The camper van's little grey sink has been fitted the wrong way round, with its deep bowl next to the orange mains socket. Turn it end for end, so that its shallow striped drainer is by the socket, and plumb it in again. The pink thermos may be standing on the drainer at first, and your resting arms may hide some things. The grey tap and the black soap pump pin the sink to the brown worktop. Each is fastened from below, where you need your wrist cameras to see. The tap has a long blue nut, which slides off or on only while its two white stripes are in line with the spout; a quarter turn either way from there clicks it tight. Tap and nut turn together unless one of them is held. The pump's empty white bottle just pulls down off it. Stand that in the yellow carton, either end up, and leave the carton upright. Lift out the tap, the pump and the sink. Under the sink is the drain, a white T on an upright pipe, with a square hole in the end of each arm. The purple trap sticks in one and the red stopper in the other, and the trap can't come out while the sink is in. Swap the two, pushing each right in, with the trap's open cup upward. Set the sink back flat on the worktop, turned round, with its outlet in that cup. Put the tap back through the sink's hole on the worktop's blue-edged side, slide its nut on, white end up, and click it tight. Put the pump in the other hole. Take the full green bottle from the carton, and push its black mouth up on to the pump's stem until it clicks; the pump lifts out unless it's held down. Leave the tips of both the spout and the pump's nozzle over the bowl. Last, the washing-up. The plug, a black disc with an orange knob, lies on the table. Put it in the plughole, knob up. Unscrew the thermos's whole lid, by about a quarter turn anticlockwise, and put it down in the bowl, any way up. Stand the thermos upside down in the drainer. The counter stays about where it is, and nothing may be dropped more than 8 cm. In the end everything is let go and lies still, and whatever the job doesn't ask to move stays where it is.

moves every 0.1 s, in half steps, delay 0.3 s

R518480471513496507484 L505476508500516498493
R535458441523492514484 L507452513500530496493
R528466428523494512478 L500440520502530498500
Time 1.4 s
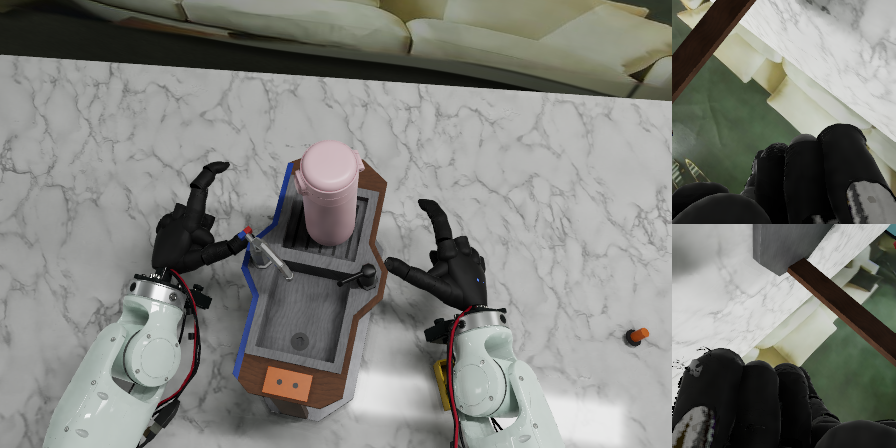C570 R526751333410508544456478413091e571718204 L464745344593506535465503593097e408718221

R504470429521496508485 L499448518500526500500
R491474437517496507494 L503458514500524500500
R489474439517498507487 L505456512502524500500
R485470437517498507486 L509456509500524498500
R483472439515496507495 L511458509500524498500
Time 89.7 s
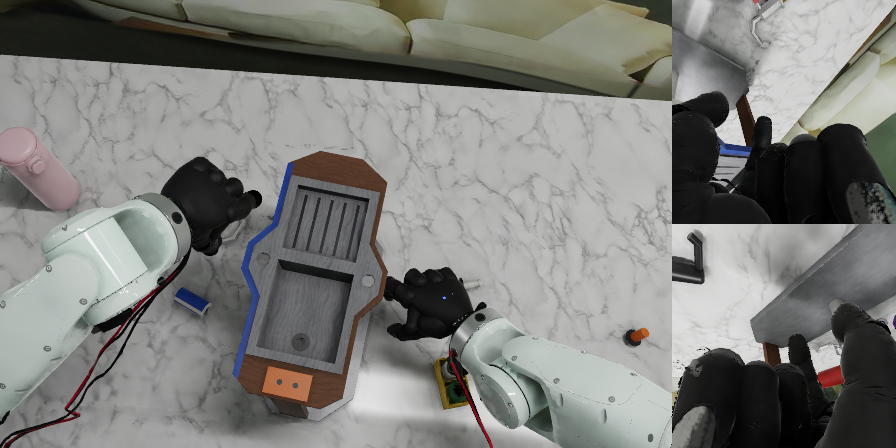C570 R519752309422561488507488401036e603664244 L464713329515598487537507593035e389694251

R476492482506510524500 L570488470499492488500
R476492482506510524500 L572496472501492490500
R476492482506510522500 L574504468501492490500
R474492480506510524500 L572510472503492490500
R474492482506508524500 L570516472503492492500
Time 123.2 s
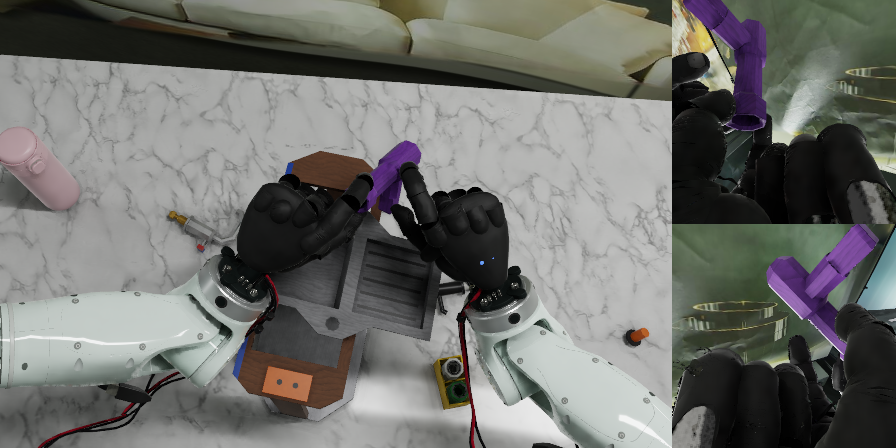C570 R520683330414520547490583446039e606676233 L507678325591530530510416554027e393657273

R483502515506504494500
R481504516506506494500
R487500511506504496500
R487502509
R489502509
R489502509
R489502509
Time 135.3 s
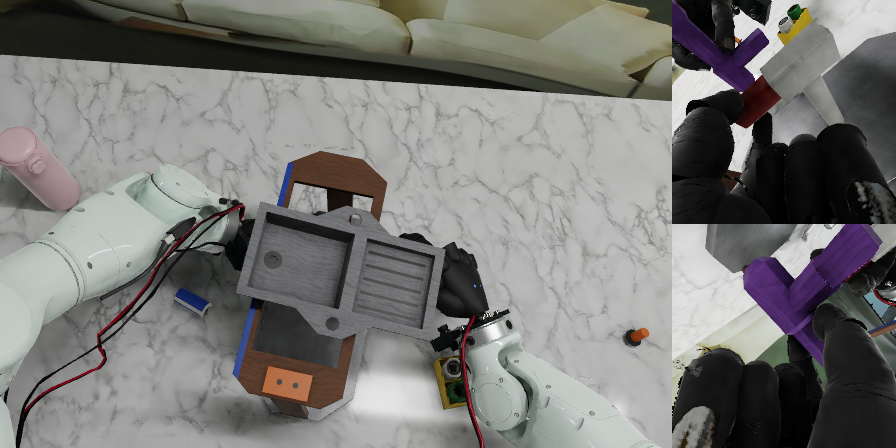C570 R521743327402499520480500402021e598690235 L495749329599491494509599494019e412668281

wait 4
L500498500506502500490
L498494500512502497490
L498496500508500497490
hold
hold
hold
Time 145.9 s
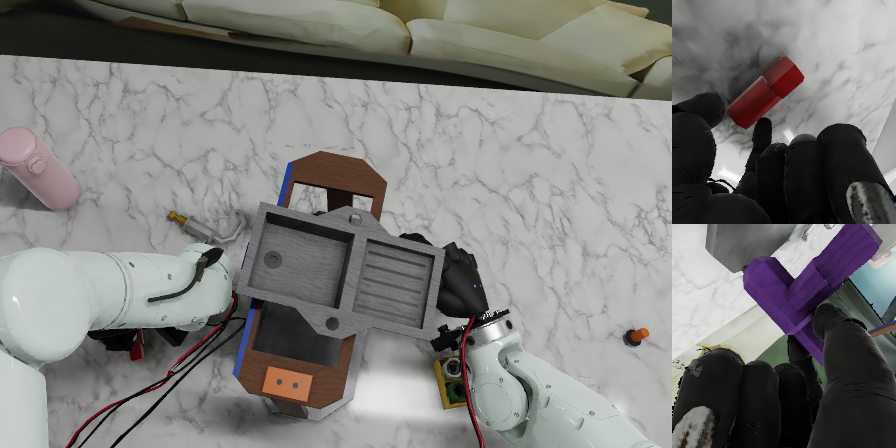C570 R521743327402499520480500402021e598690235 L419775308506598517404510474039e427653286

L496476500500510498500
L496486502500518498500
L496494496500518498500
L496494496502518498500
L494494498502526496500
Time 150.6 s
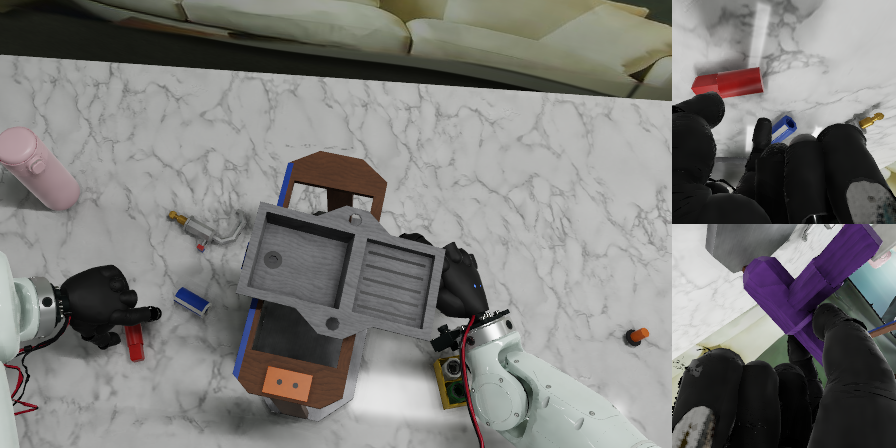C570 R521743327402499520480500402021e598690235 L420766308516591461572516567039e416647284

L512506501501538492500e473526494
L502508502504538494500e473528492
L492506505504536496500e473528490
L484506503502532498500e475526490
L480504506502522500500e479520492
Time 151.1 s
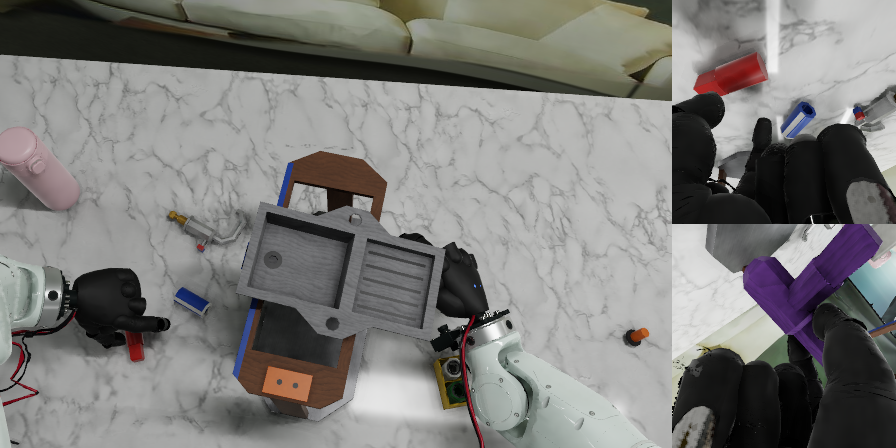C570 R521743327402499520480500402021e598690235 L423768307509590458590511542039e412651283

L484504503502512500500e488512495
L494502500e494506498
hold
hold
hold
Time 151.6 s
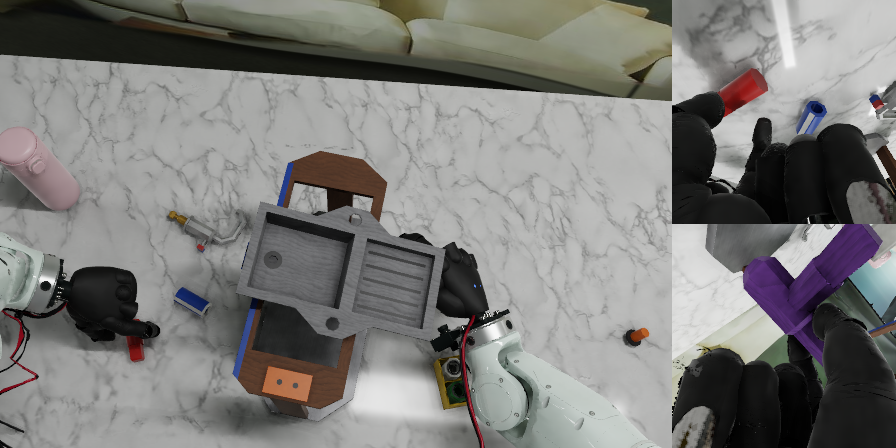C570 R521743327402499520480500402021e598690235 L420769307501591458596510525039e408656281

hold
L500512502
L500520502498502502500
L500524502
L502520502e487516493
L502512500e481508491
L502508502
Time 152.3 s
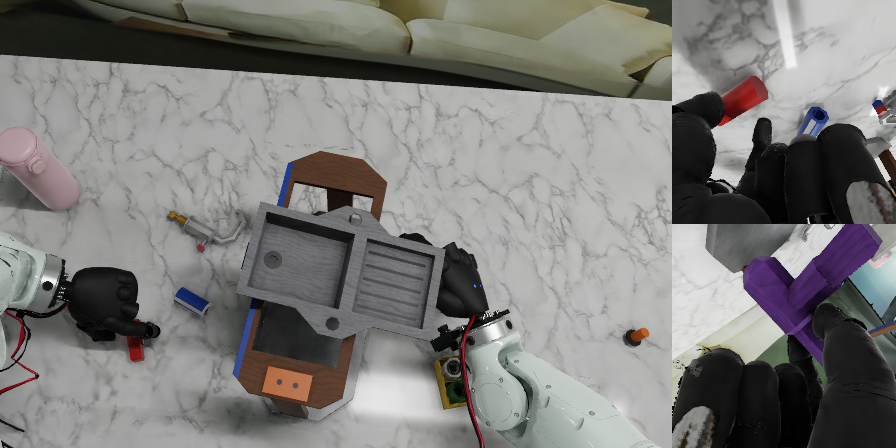C570 R521743327402499520480500402021e598690235 L420772307500591457596511524039e407658281

L500510502
L500516500
L500516500
L502510500500500500460e490506495
L504504500500500500460e490500495
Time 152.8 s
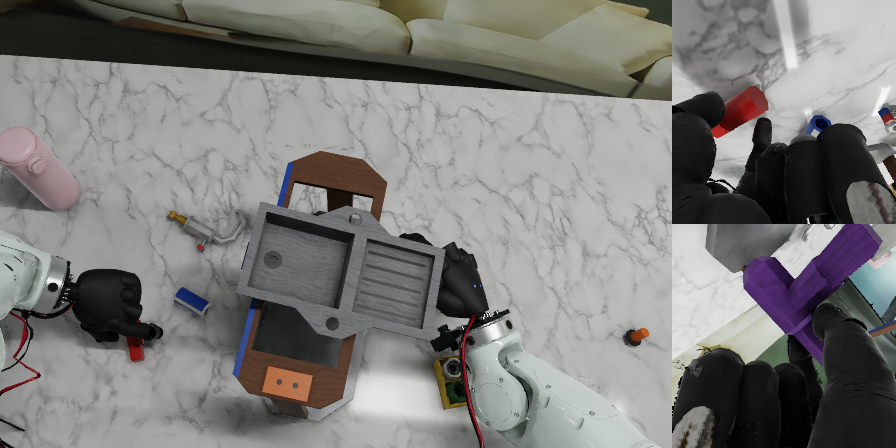C570 R521743327402499520480500402021e598690235 L420775308500591458596511524039e406662280

L502498502500498500483
L502498500500500500483
L500498500500500500483
hold
hold
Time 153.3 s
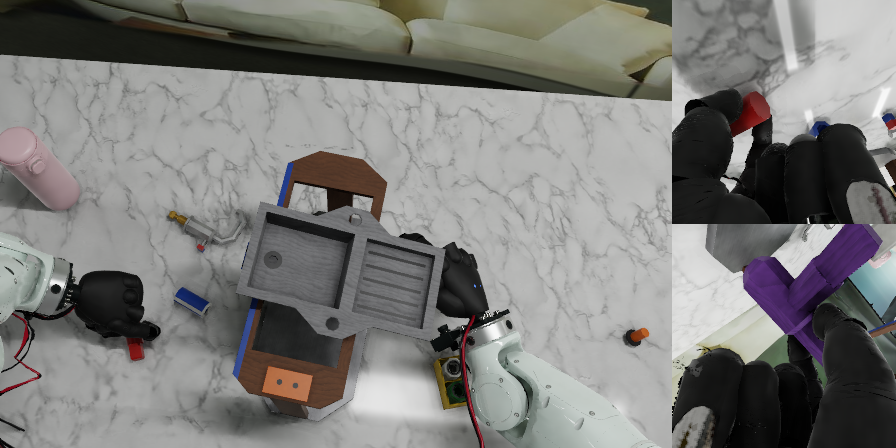C570 R521743327402499520480500402021e598690235 L420776307500590457596512524020e404662279

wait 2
L502474500498498500490
L504450500496496500490
L516454501488484503490
L528472496480474504490
L533482489476472502490e490476497
L535484489476472502490e492480497
L538482493476470500490
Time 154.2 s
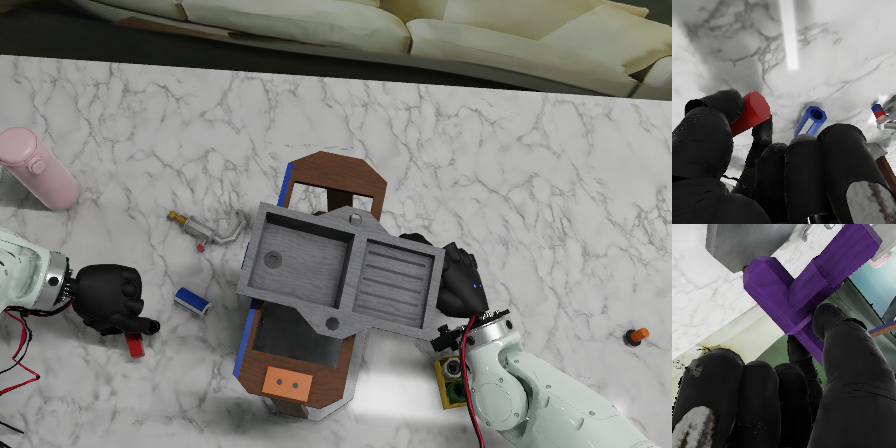C570 R521743327402499520480500402021e598690235 L423769307503586450593516534020e404655279

L535484491476472500490
L535486491476472502490
L535486491474472502490
L537486491474472500490
L535488491476472500490
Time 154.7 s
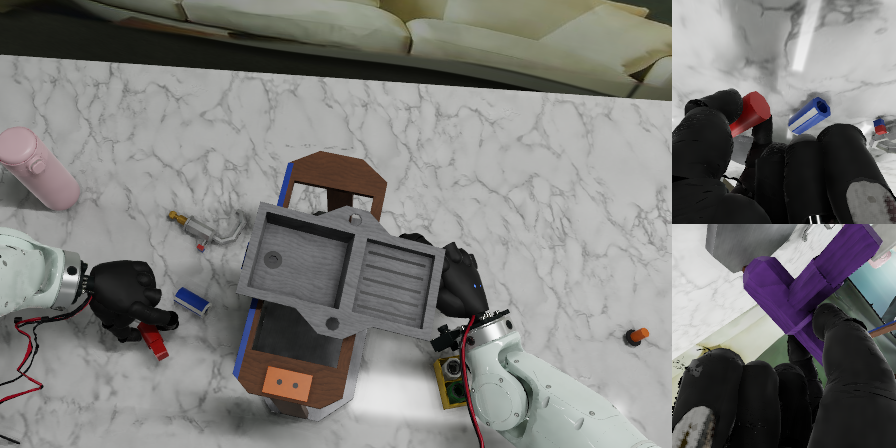C570 R521743327402499520480500402021e598690235 L431766304518573435580527553020e403650279

L535488487476474500490
L533488487474474500490
L533488487474472500490
L531490487474472500490
L531490486474474500490
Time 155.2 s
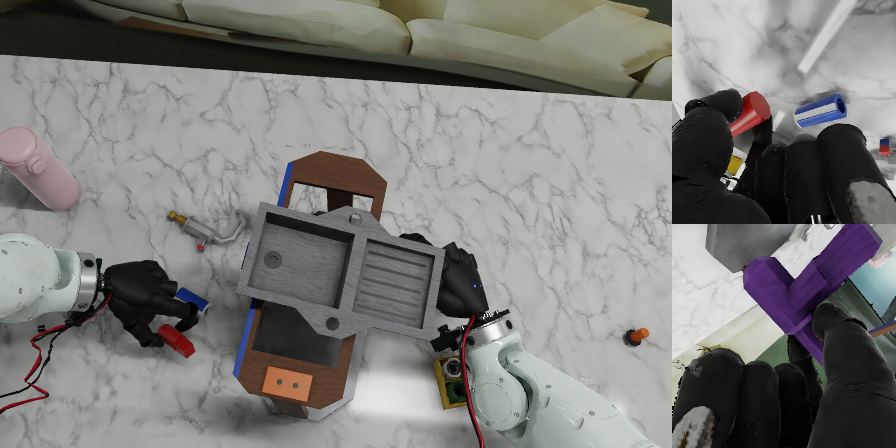C570 R521743327402499520480500402021e598690235 L439762302537557427565541564020e405647280

L531490487474474500490
L533490487474474500490
L531490486476474500490
L531490486474474498490e496492498
L531492486474474498490e488494495
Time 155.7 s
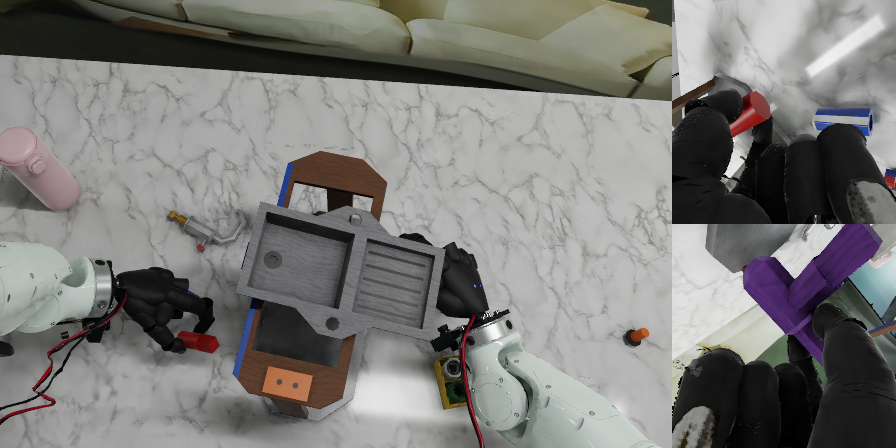C570 R521743327402499520480500402021e598690235 L448760300557540428547556568020e408645281

L535490489476472496490
L535488487474472498490
L533490487474472498490
L533490489474474498490e479494492
L533492487474474498490e473498488
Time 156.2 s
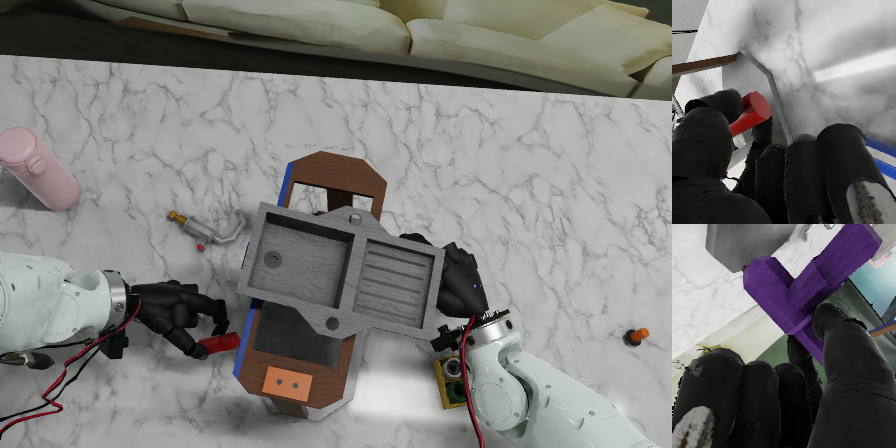C570 R521743327402499520480500402021e598690235 L456757297575522438531571563020e408643281

L536486493476470496490
L535488491476472496490
L535488489474474496490
L535488491474472496490
L537488491474472496490
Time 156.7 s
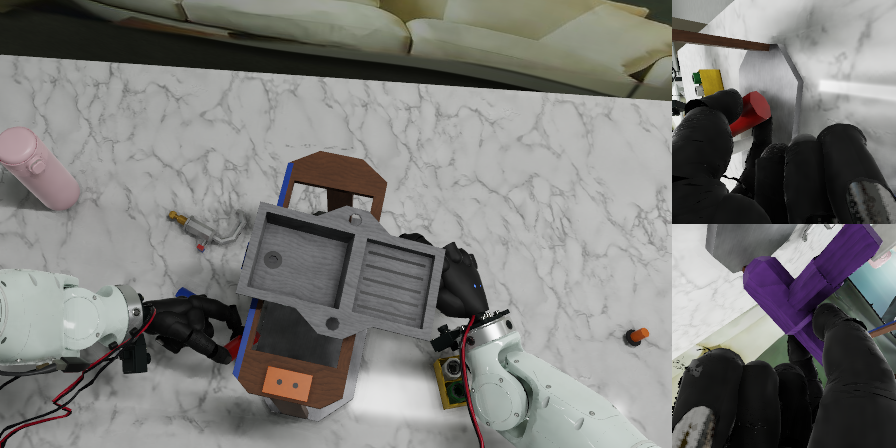C570 R521743327402499520480500402021e598690235 L464755295589509456517584551020e406642280

L537490491474474496490
L538490493473474494490
L538490493473472494490
L538490493474472496490
L538488493473474494490
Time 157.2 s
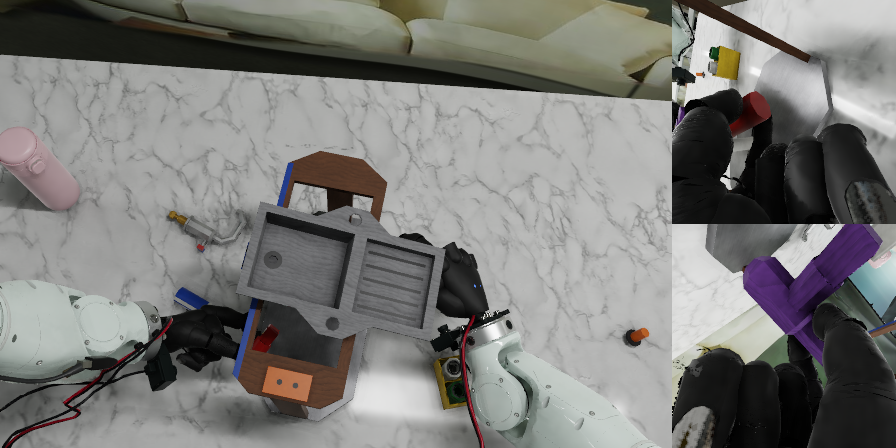C570 R521743327402499520480500402021e598690235 L472753294598498479509594532020e404642279

L540488497473474494490
L536492497475476494490
L532492497482480495490
L524494498484484495490
L516496499490492497490e490510497
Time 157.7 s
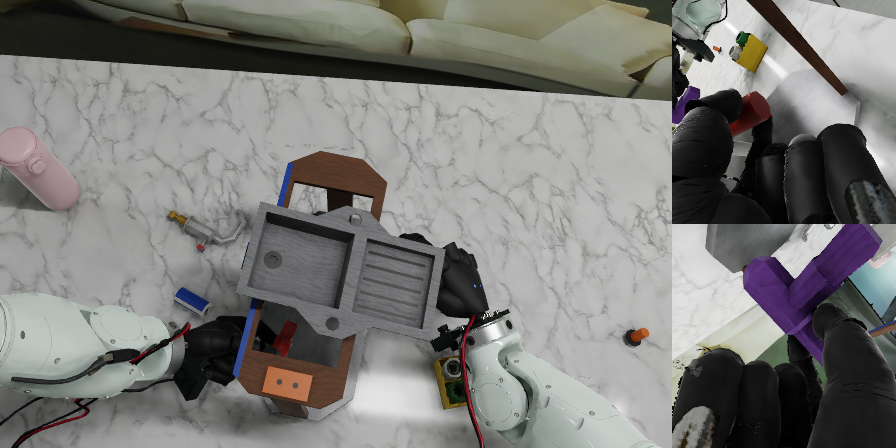C570 R521743327402499520480500402021e598690235 L481750293600492505507599511020e402643278

L512498501494494498490
L512498505492492499490
L514496505492492497490
L515496507492492497490
L512498505492492499490
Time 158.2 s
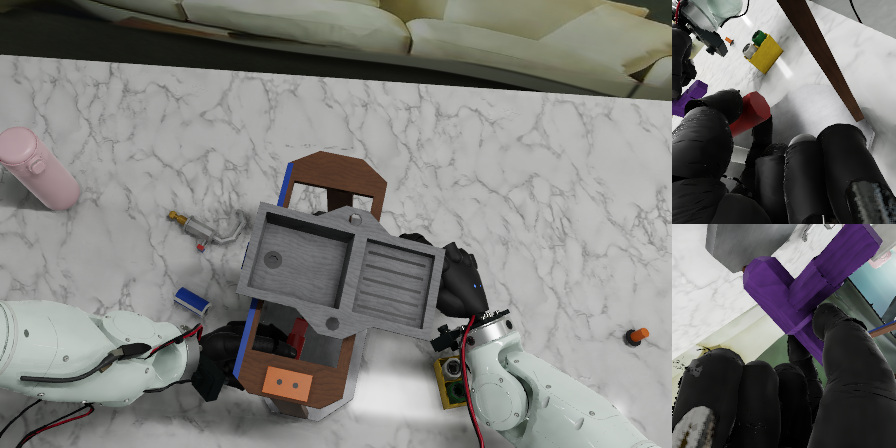C570 R521743327402499520480500402021e598690235 L485749294598491516508600502020e401645278

L508500503496496498490
L504500500
hold
hold
hold
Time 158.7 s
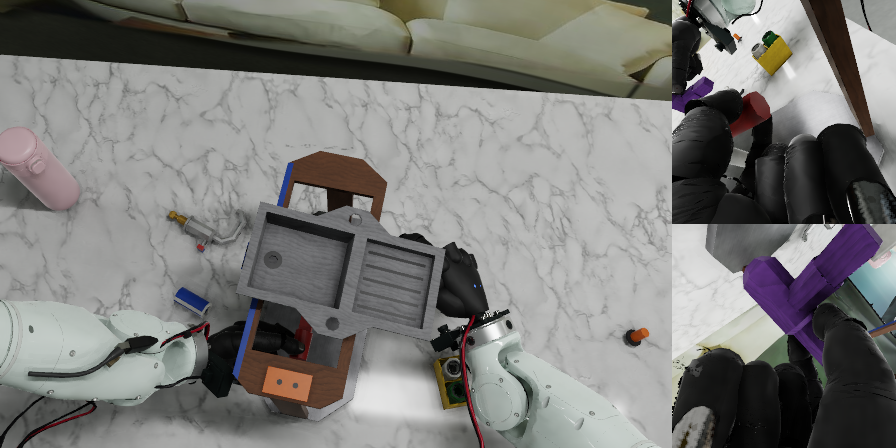C570 R521743327402499520480500402021e598690235 L488749295597491521510599498020e401646278

L506500506
L509500509502498500490
L511500509
L507500507
L505500510
L503502510
L503502508
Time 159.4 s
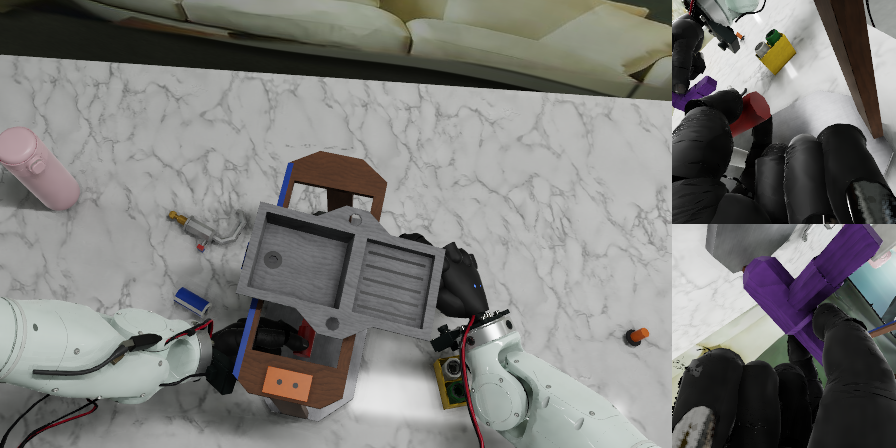C570 R521743327402499520480500402021e598690235 L489749297597490522510599499020e402646278

L503500512
L503500516
L503500514
L503500514
L503500516
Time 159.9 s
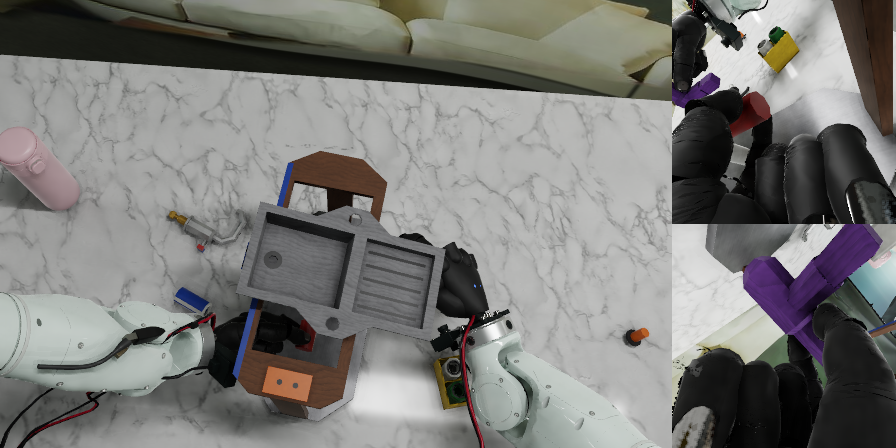C570 R521743327402499520480500402021e598690235 L490749299597490522510599499020e402647279

L503500514
L503500514
L503500516
L503500514
L503500508
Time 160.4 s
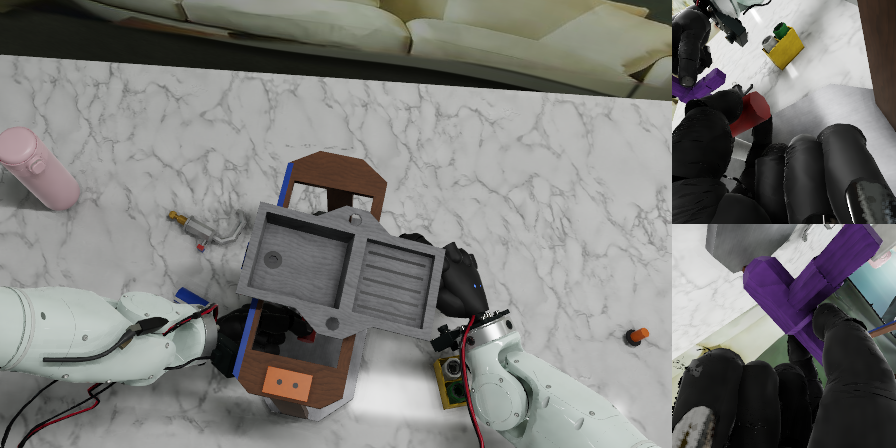C570 R521743327402499520480500402021e598690235 L490749302597490522510599499020e403647279

L500500500
hold
hold
hold
hold
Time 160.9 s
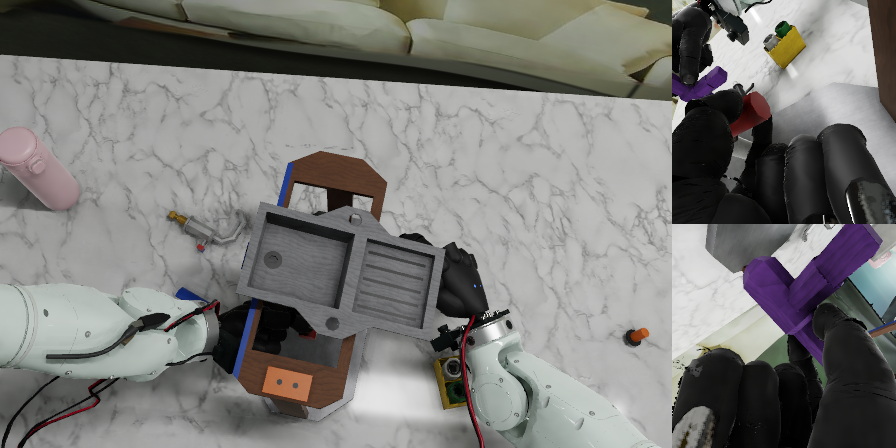C570 R521743327402499520480500402021e597690236 L491749302597490522510599499019e404647279

R484498525 L500500500498500500514
R466496551500502502490 L500500500498500500505
R461488559
R451492546 L500500502500500500520
R447498534502502502490 L500500502500500500521
R444498525 L500500500500502500511
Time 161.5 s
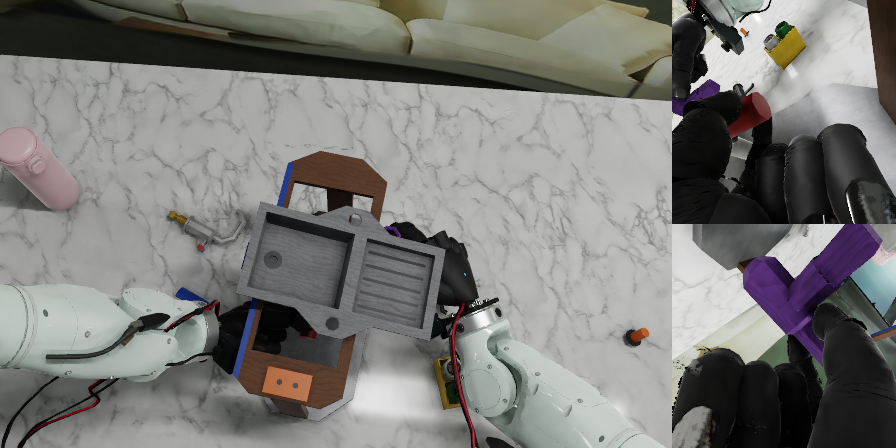C570 R515743334402498521479500402020e593692239 L491749302597490522510599498022e404647279

R461500519
R469496513 L494500502
R472494506 L490502501
R476492504500500502490 L486502503
R480494504 L488502501
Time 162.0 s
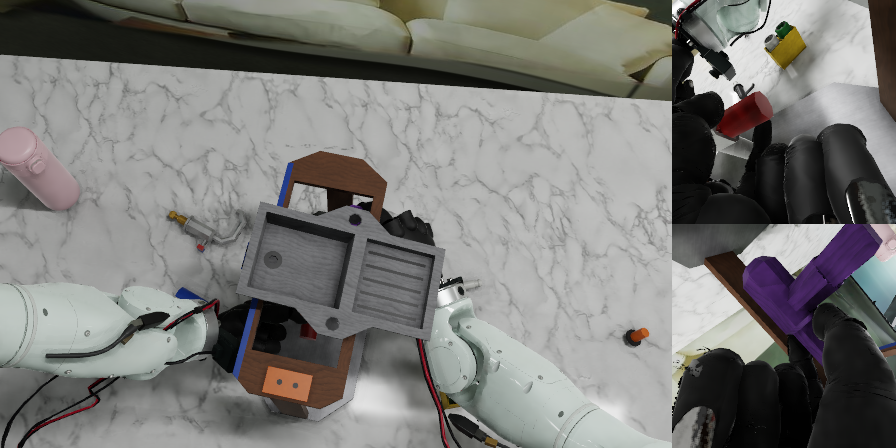C570 R504743339402498522478500402020e585696245 L490749303597490521510599498040e404647279

R484494503 L490502503
R486496503 L492502501
R486494503 L492502501
R484494503 L492502501
R488494503 L492502501
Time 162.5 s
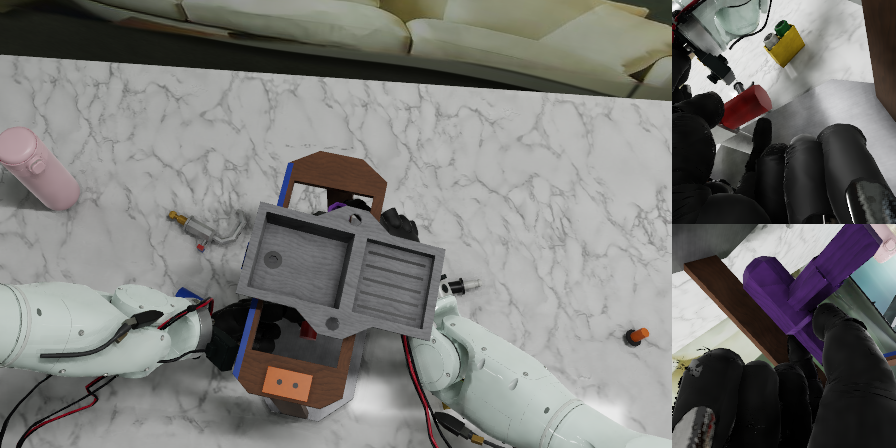C570 R499743339402497522478500402020e583697246 L488749303597490521510599498040e403647279

R494496502 L494502500
R498496502
R500496502
R500496502
R500496502
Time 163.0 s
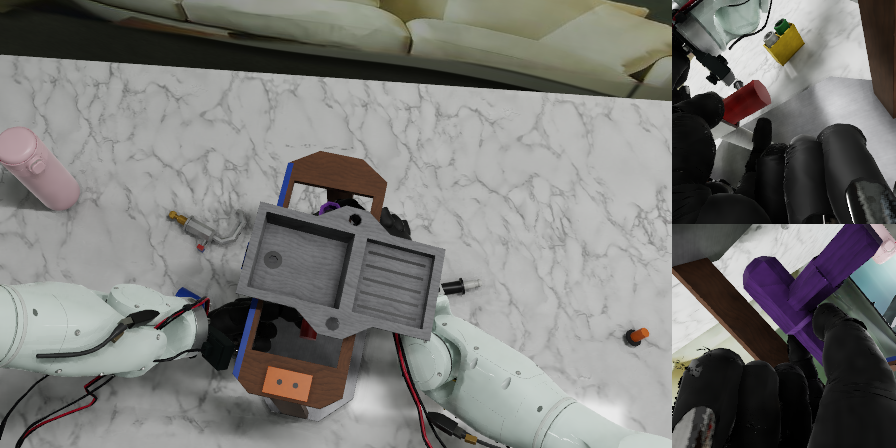C570 R497742339402497522478500402020e582697247 L487749303597490521510599498040e402647278

R500496502
R500496502
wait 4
R500500496498498500490
R499500490498494500490
R497502488
R497502488
R495502486
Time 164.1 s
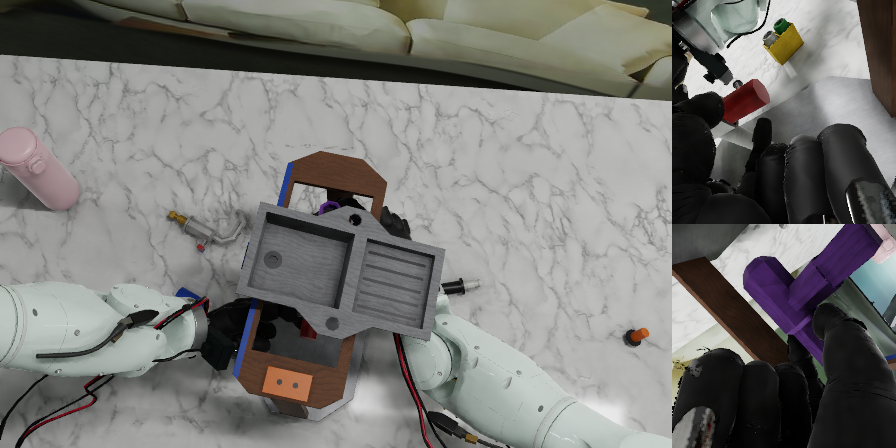C570 R497742339402497520480499402020e582697247 L487749303597490521510599498040e402647278

R499504486
R497506482
R490508479500500500490
R488508479
R490508479
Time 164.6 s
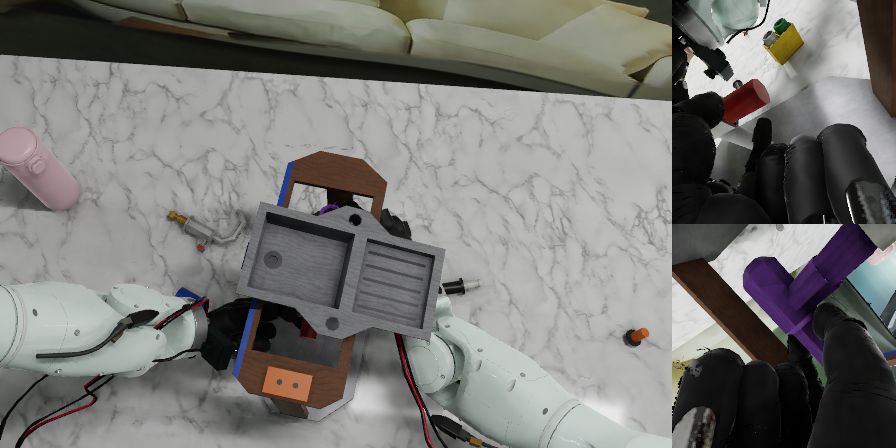C570 R497741338402497520480500402020e583696246 L487749303597490521510599498040e402647278

R494506478
R494506480
R495506482
R494506480
R495506482500498498490
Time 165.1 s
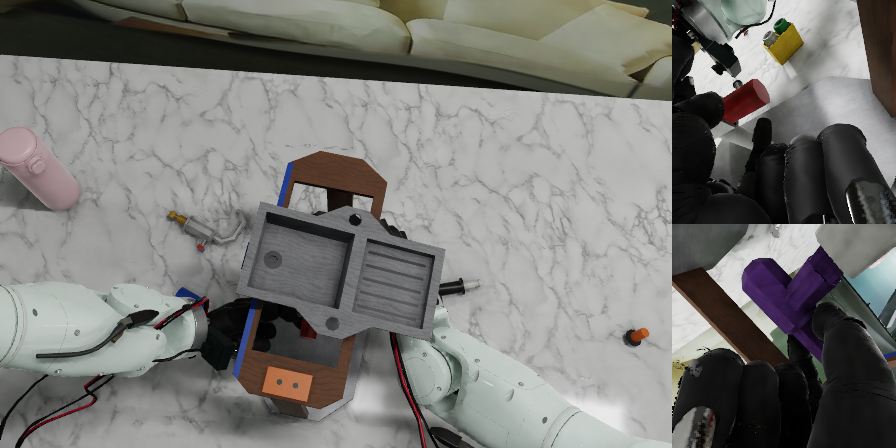C570 R496741334402497521479500402020e584697245 L487749303597490521510599498040e402647278

R495506486
R500500500500500500490
hold
hold
hold
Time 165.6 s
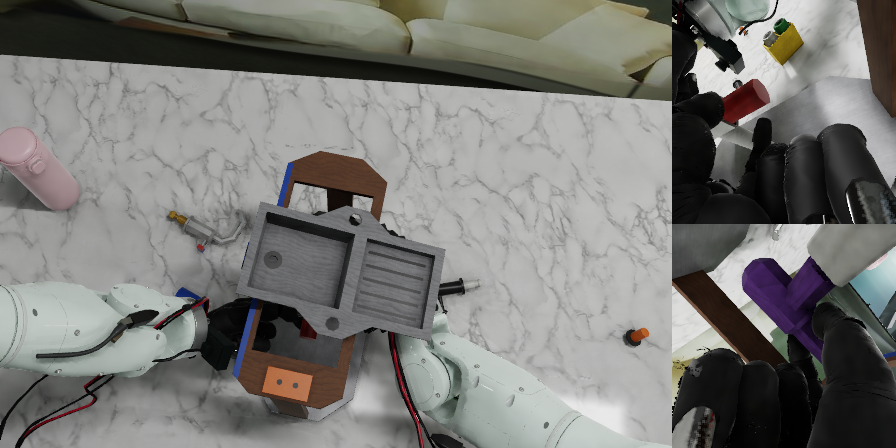C570 R496741333402497521479501402020e585697244 L487749303597490521510599498040e402647278

R498502500498498500490
R498504502494496500490
R498504504492496501490
R502504506492494501490
R502502500494494500490
R504498494
R501498488
R499500486502500500490
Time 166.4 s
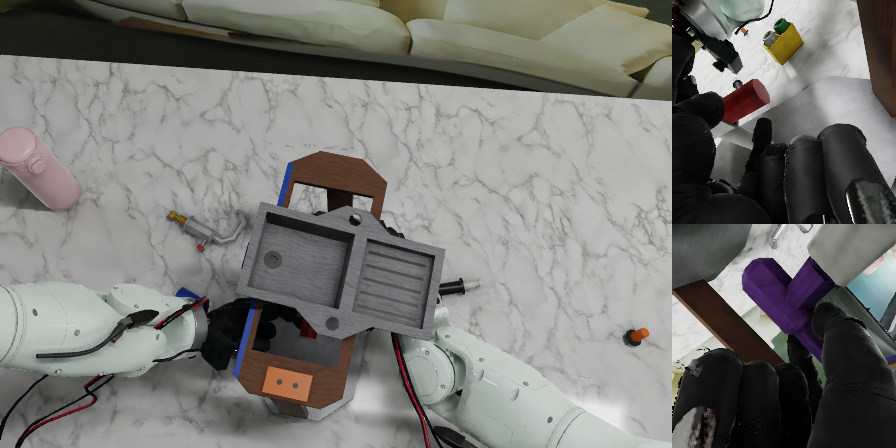C570 R496742333402498517483495402020e585696245 L487749303597490521510599498040e402647278

R500500500500500500490
R500500500
hold
hold
hold
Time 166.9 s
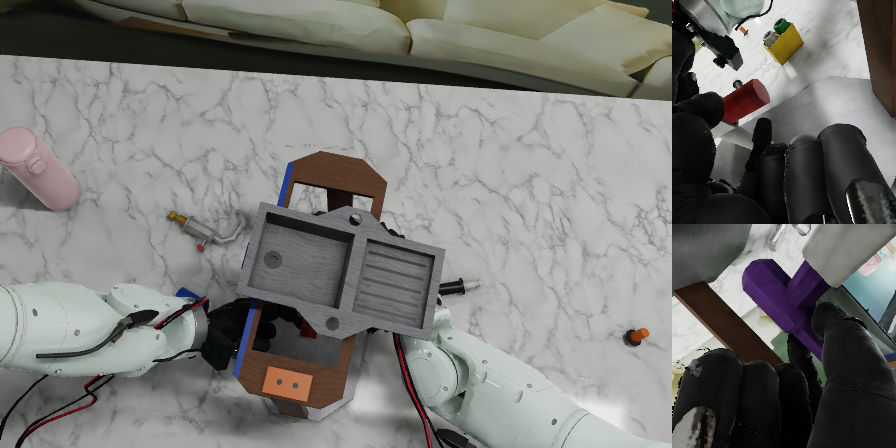C570 R496741332402498517483495402020e586695244 L487749303597490521510599498040e402647278

R498500500498498498490
R498502502494496498490
R498502500
R500500496
R500500494
R497500492
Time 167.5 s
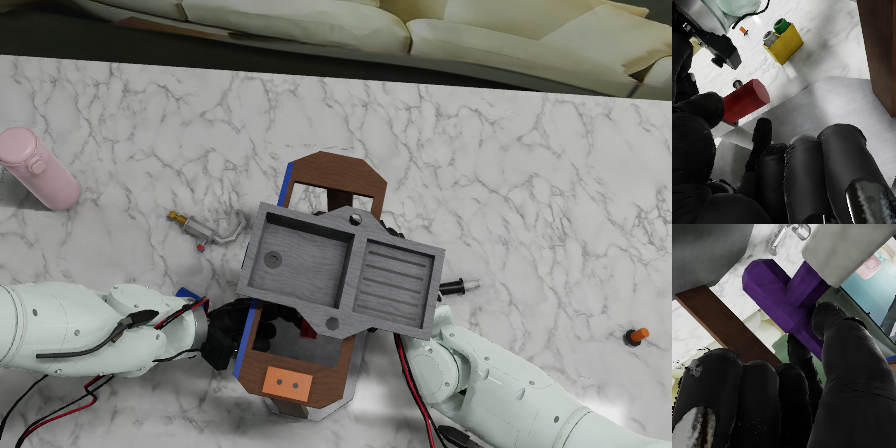C570 R496742332401499516484492402020e587695245 L487749303597490521510599498040e402647278

R497500492
R500500500
hold
hold
hold
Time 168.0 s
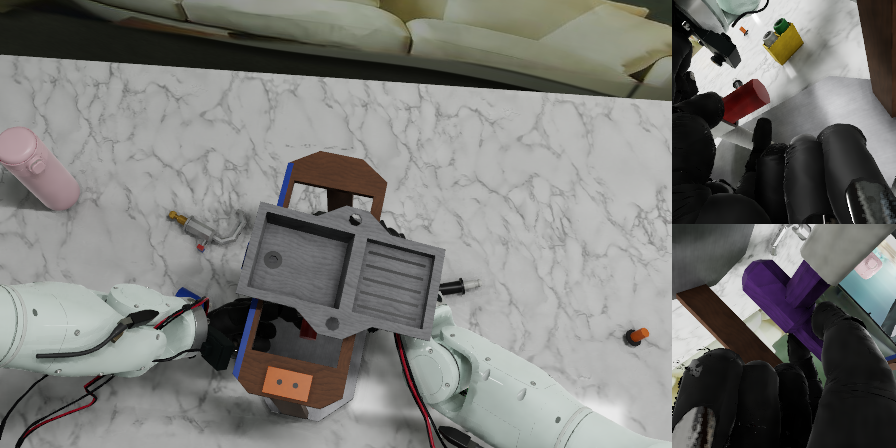C570 R496741332401499516484492402020e587694244 L487749303597490521510599498040e402647278

hold
R500500500500502500514 L487504507511510507500
L471508514519520515500
R500500500500500500522 L466508523524524518500
R500502498500500500513 L468508523524526520500
R530502494500500500506 L472508522524526520500
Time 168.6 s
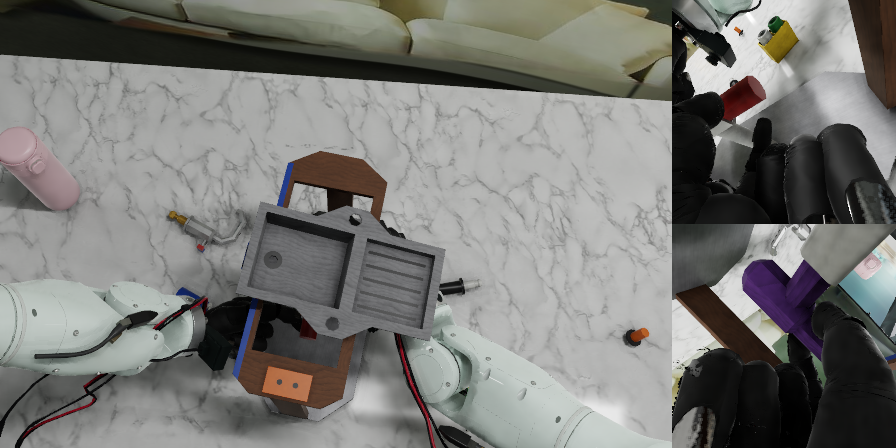C570 R496741332401499516484492402027e588694244 L484750304599494514505600504040e403645279

R559502489 L472508524524524518500
R550508492 L483504517515514511500
R548504492508504505500 L487504515511512509500
R558498491517506511500 L487506513513516511500
R580506494517508511500 L485506517515518513500
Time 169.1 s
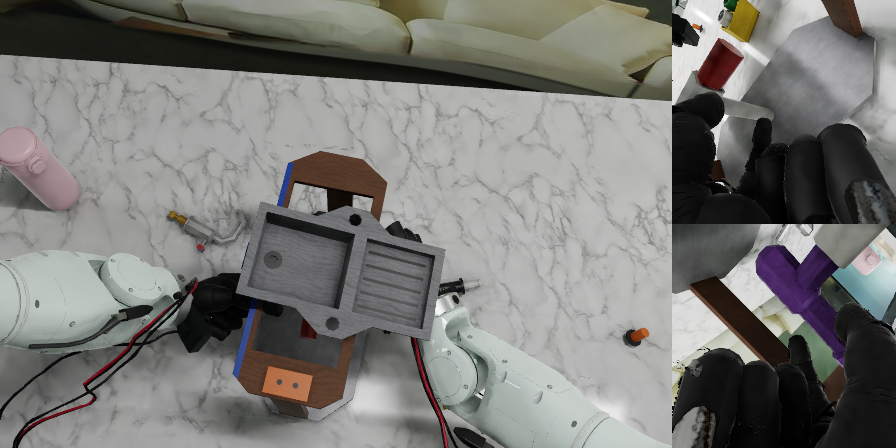C570 R504741332401499517483493402039e591693242 L477753309599509494493597522040e408640280

R550506496508506505500 L493502511511510507500
R550502496510504503500 L493502513511510507500
R559490491517504507500 L489504513513514511500
R578494492519506507500 L487504517515518513500
R548502494510504503500 L493502511511510507500
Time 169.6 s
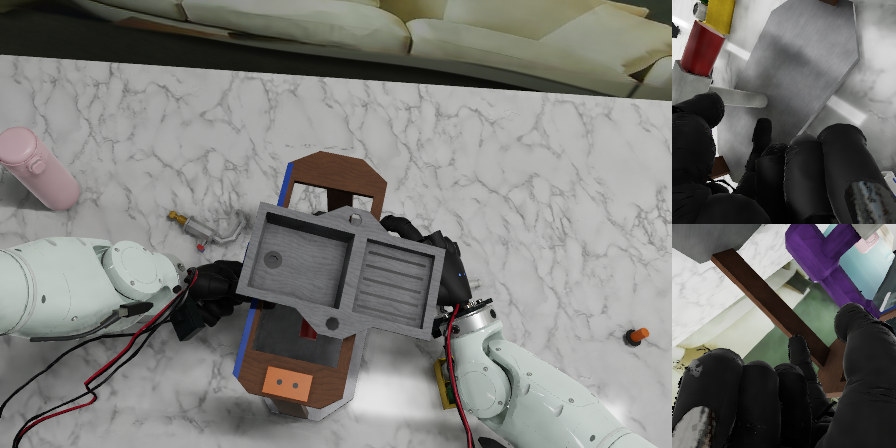C570 R516738330403487518481505402039e593693238 L474754311597518483488594533040e411638281

R546496494510502501500 L493504513511510507500e504498502
R555480488516500501500 L489506513513516509500
R573480488518502499500 L489504519515516511500
R546490492510502499500 L495502510509510507500
R537482489511498493500 L495502512511512509500
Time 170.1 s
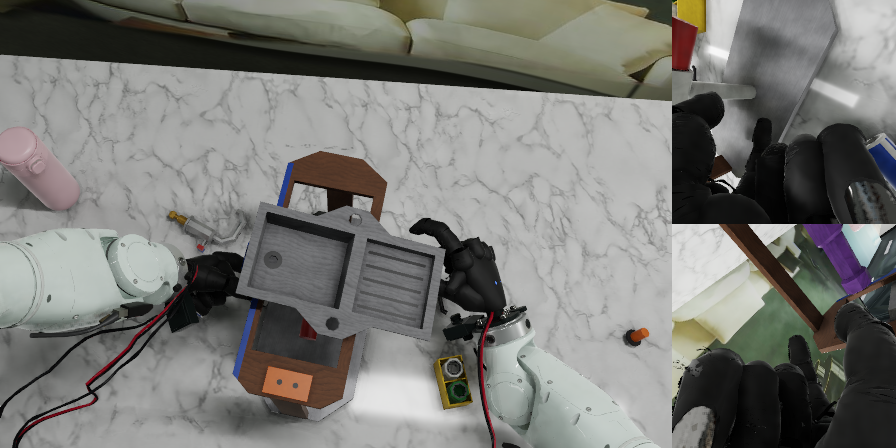C570 R530734328404480518479518404039e596692235 L470755314592529474485588545040e414637282

R543464481517492489500 L489504515515516511500
R553458484519492486500 L489504517515516511500
R537450483517486481500 L485506519517520515500
R524444478516482475500 L484508523522524518500
R512440479516480471500 L486506527524526518500
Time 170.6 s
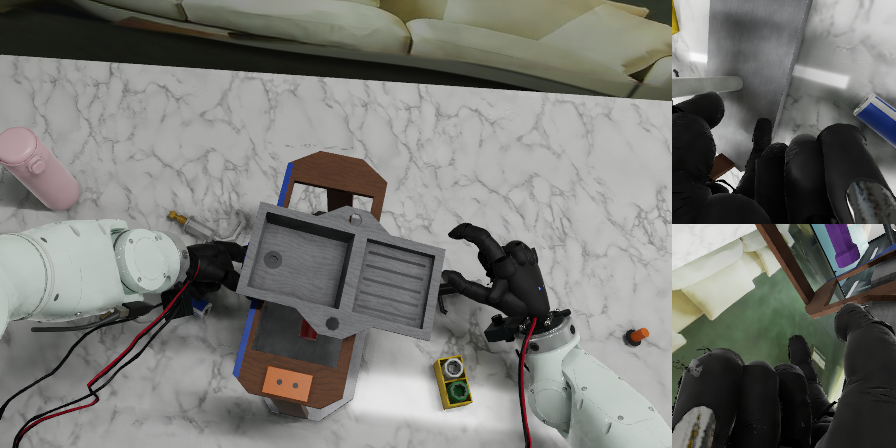C570 R542727324402484511484533407039e601687232 L468757318585540467484581556040e418635282

R498444480514478471500 L486506525522526518500
R487446483512476473500 L484508525522526518500
R483448485512476473500 L484508525524528520500
R475452486512474473500 L484508525524526520500
R471456488510474473500 L484508525522526518500
